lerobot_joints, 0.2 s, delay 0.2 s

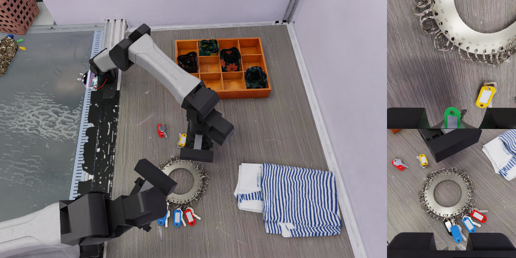R joints 11 56 51 -57 -20 -32, 191 -231 139, 37 42 -83, 75 -67 -1, 10. L joints -44 137 122 -77 0 57, 339 30 44, -2 2 -100, -98 19 2, 20. Camera 291 -361 832, 3 45 -89, 100 -7 0
{"right_j1.pos": 11.3, "right_j2.pos": 55.9, "right_j3.pos": 51.4, "right_j4.pos": -57.4, "right_j5.pos": -20.1, "right_j6.pos": -31.8, "right_grip.pos": 14, "left_j1.pos": -43.9, "left_j2.pos": 136.9, "left_j3.pos": 122.4, "left_j4.pos": -76.8, "left_j5.pos": -0.2, "left_j6.pos": 57.0, "left_grip.pos": 26}

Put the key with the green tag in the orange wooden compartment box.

{"right_j1.pos": 11.3, "right_j2.pos": 55.9, "right_j3.pos": 51.4, "right_j4.pos": -57.4, "right_j5.pos": -20.1, "right_j6.pos": -31.8, "right_grip.pos": 16, "left_j1.pos": -41.8, "left_j2.pos": 134.3, "left_j3.pos": 120.8, "left_j4.pos": -76.3, "left_j5.pos": 1.6, "left_j6.pos": 51.8, "left_grip.pos": 0}
